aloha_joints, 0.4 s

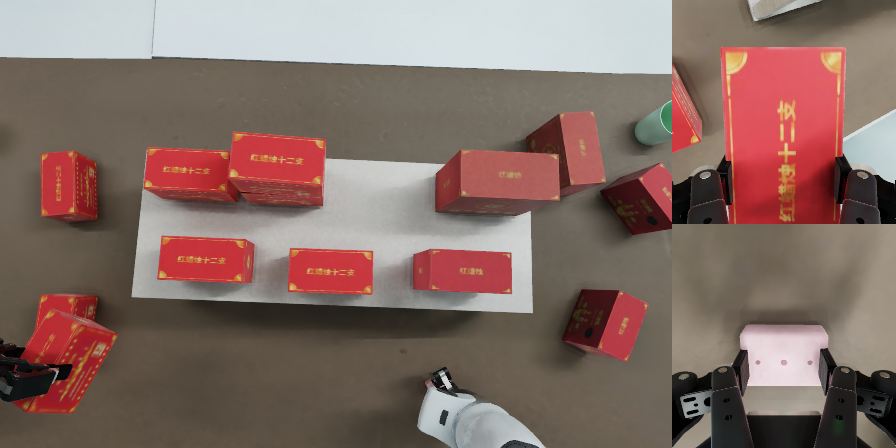R joints 30 -25 4 -170 1 146 -82, 263 -223 17, 1 0 -100, 89 45 1, 54. L joints -16 -31 18 -135 -11 97 25, 359 389 251, -12 -34 -93, -31 -88 36, 58. Camera 473 13 876, 14 -3 -99, 1 -100 3
[-0.286, -0.548, 0.316, -2.364, -0.185, 1.700, 0.429, 0.66, 0.530, -0.434, 0.078, -2.963, 0.024, 2.553, -1.432, 0.62]

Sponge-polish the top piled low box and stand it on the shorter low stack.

[-0.395, -0.386, 0.399, -2.257, -0.597, 1.580, 0.536, 0.20, 0.536, -0.503, 0.071, -2.913, 0.056, 2.438, -1.437, 0.16]
